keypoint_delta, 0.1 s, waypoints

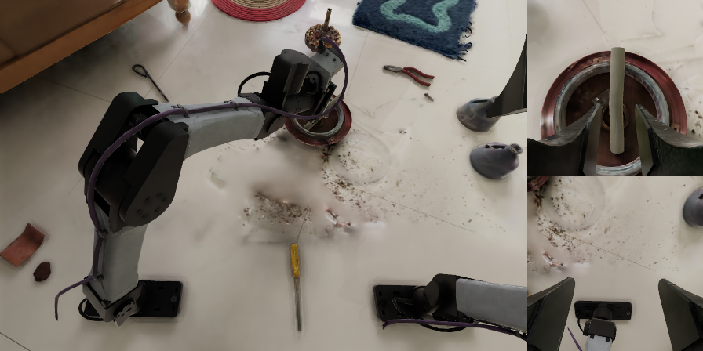R 380 275 228, 0 88 47, 100 1 -1, 87. L 144 485 421, 73 39 56, 62 -2 -79, 35. Camera 580, -1 91 41, 100 1 0

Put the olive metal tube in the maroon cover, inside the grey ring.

R500500500 L485455467502509493486511508
